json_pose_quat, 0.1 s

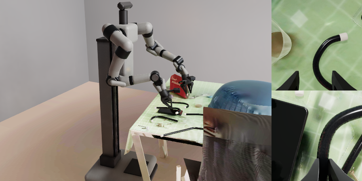R 391 -48 77, 45 12 -88, 26 -96 0, 10. L 470 192 108, 31 -38 -87, -79 -62 -1, 34. Base. Camera 741 -1722 813, -32 88 -34, 94 34 0
{"right": {"position": [0.391, -0.048, 0.077], "rotation": [0.030, -0.962, -0.130, -0.238], "gripper": 0.010}, "left": {"position": [0.470, 0.192, 0.108], "rotation": [0.106, 0.870, -0.424, 0.227], "gripper": 0.034}, "base": [0.000, 0.000, 0.000]}

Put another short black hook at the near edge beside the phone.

{"right": {"position": [0.387, -0.043, 0.079], "rotation": [0.033, -0.960, -0.140, -0.239], "gripper": 0.000}, "left": {"rotation": [0.106, 0.871, -0.424, 0.227], "gripper": 0.036}}
